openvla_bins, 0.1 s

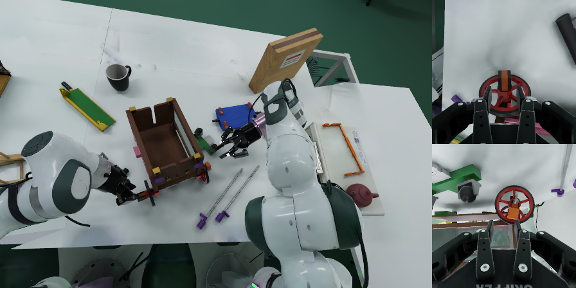R 17 31 848, -84 53 9, 45 78 -43, 38. L -277 161 734, 26 48 84, -44 -71 55, 39. Camera 868, 19 -42 -89

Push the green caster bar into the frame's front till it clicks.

127 121 131 138 135 122 113 128 128 128 128 128 128 112
